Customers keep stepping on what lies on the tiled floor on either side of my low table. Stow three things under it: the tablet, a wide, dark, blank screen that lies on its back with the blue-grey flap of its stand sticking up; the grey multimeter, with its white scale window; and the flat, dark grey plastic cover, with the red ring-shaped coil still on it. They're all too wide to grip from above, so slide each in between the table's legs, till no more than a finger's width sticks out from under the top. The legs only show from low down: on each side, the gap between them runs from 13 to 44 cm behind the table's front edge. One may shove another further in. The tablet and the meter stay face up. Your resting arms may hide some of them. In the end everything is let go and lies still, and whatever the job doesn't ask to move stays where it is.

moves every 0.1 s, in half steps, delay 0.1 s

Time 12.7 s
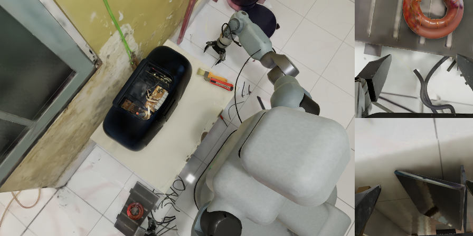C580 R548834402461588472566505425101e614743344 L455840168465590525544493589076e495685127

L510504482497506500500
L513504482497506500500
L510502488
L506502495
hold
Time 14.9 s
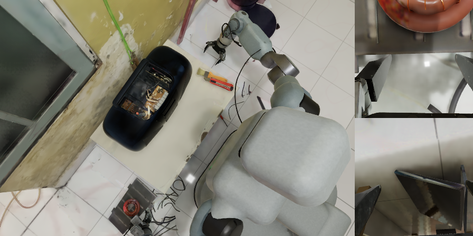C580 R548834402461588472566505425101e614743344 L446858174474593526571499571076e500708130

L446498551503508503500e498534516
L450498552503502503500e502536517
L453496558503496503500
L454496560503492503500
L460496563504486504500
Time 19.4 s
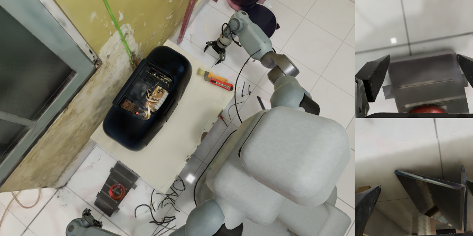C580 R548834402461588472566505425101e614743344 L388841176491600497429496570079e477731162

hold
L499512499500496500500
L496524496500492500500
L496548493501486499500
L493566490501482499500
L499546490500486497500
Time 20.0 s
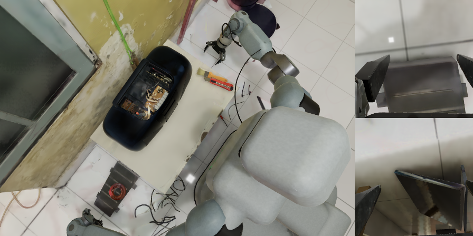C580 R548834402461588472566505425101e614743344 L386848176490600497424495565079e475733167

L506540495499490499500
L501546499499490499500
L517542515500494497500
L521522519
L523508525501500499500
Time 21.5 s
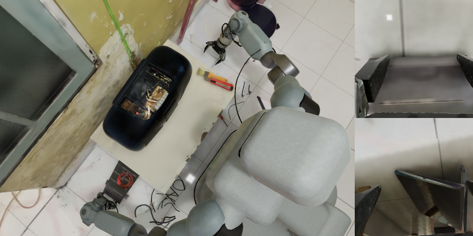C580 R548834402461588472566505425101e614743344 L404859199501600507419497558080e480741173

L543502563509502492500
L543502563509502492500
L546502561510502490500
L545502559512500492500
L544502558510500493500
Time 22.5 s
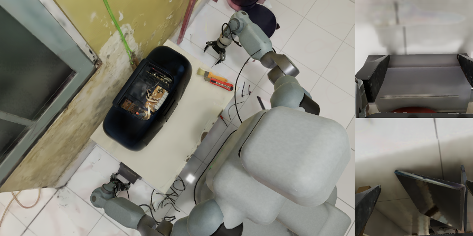C580 R548834402461588472566505425101e614743344 L423859227514596523419499558080e488748177

L544500561510502493500
L542500554507502493500
L542500551507500493500
L536500543507500493500
L532502536506502495500
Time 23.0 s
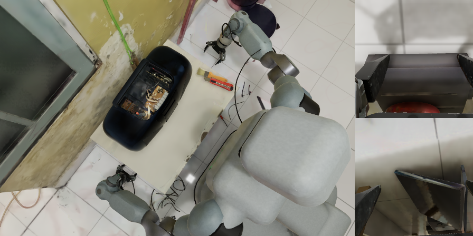C580 R548834402461588472566505425101e614743344 L432859240520594529419499558080e491751180

L516496517
L505490506
L492470486
L482452470e488480461
L471432458e487472449
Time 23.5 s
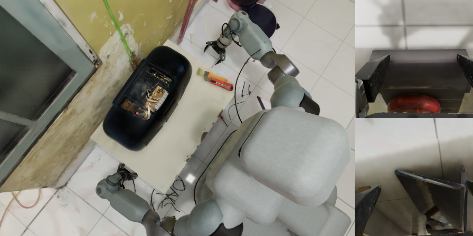C580 R548834402461588472566505425101e614743344 L434856242522593531419500559080e491752180

L474422455
L474426461500500503515
L473434462498500504515
L484456471497502503518
L488472481497502503510
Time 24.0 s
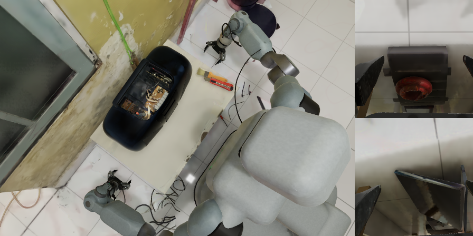C580 R548834402461588472566505425101e614743344 L426838231520593530419499558094e489745168

L499490493500500500506
L503498497
L506502497
L506502497
L504502499
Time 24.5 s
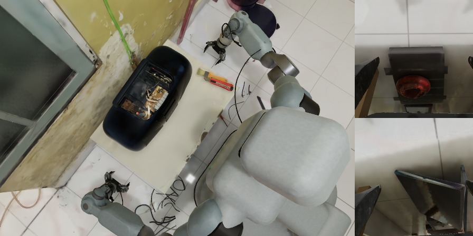C580 R548834402461588472566505425101e614743344 L424835229519594530419498558101e488744167

hold
hold
hold
hold
hold
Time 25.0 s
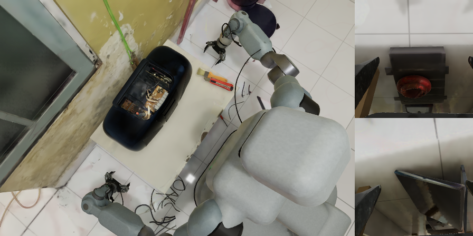C580 R548834402461588472566505425101e614743344 L425835229520593530419499558101e488744167

hold
hold
hold
hold
hold
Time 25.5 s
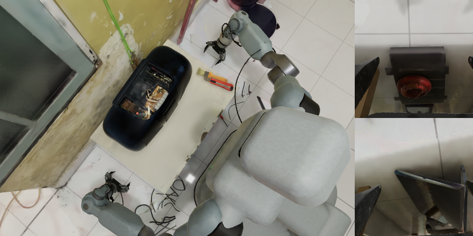C580 R548834402461588472566505425101e614743344 L425835229520593530419499558101e488744167

hold
hold
hold
hold
hold
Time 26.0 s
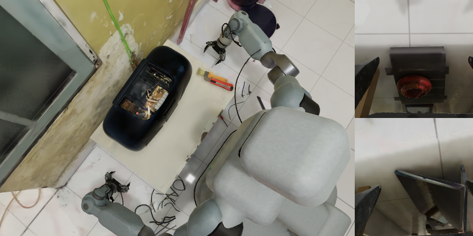C580 R548834402461588472566505425101e614743344 L425835229520593530419499558101e488744167

done
